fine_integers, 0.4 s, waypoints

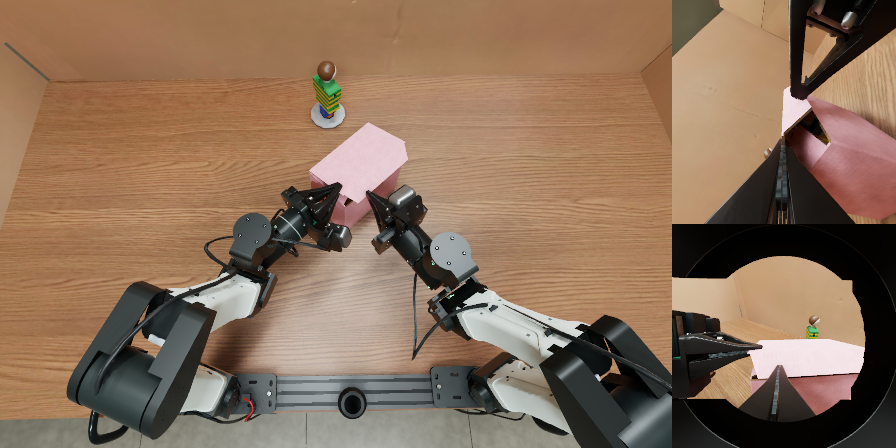R 329 -38 182, 81 58 -4, 58 -81 1, 0. L 348 25 179, 67 -75 0, -26 -23 -94, 3. Camera 55 32 784, 35 -1 -94, -3 -100 0
32872,-3769,18182,-19082,-6247,-18420,0,34833,2485,17939,-10594,17596,-20179,255

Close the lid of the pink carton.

32461,-4093,13924,-19692,-6366,-17761,0,34834,2490,17933,-10592,17596,-20172,0
